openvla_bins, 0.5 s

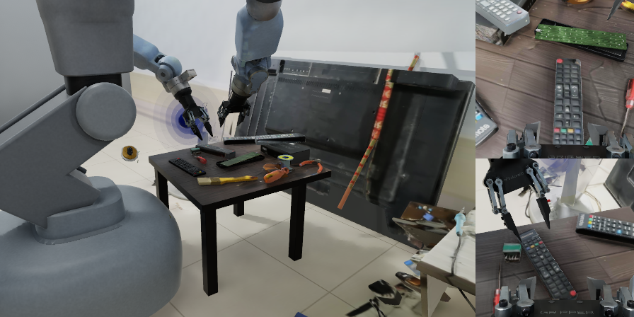R -29 -117 1278, -24 52 82, 93 -12 35, 60. L -118 -84 1396, 48 87 -6, -60 28 -75, 57. Camera 448, 0 -94 -34

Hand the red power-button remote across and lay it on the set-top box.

128 128 128 128 128 128 147 130 136 125 128 128 128 141
